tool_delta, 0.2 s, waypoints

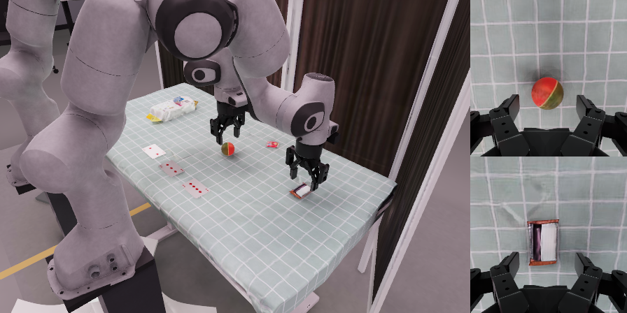R 206 626 784, 0 100 0, 65 1 -76, 68. L -25 608 1006, 0 100 0, -76 0 -65, 68. Camera 679, 0 56 83, 100 0 0

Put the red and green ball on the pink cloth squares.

R500500500499500500499 L500500524500501500501
